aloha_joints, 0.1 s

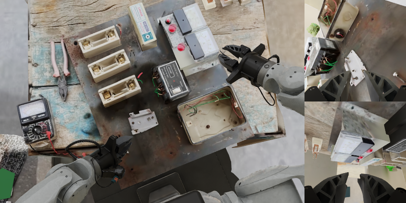R joints -91 24 43 -123 -90 18 -3, 389 -325 189, 74 35 -57, -40 92 4, 20. L joints 40 -16 9 -129 24 -1 -13, 249 35 92, 23 -74 -63, -54 44 -72, 20. Camera 148 -3 1218, 17 -7 -98, -36 -93 0
[0.694, -0.277, 0.163, -2.252, 0.424, -0.015, -0.231, 0.25, -1.591, 0.414, 0.755, -2.143, -1.571, 0.309, -0.054, 0.26]

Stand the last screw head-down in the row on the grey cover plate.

[0.725, -0.248, 0.122, -2.235, 0.027, 0.016, -0.253, 0.26, -1.591, 0.414, 0.755, -2.143, -1.571, 0.309, -0.054, 0.26]
